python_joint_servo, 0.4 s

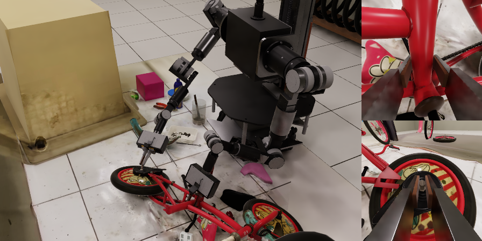R joints 146 -113 -143 -16 84 10 -51, 655 163 168, 63 66 -41, 71 -70 -3, 9. L joints -94 -95 103 -112 13 94 -34, 516 470 141, 40 8 -91, 41 -91 10, 31. Camera 952 1539 1373, -28 -78 -56, -94 34 0
right.servo_j([2.544, -1.977, -2.497, -0.281, 1.459, 0.173, -0.893])
right.gripper.move(0.009)
left.servo_j([-1.638, -1.652, 1.789, -1.953, 0.228, 1.635, -0.596])
left.gripper.move(0.031)

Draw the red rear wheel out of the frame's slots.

right.servo_j([2.571, -1.956, -2.556, -0.267, 1.617, 0.184, -0.982])
right.gripper.move(0.000)
left.gripper.move(0.027)
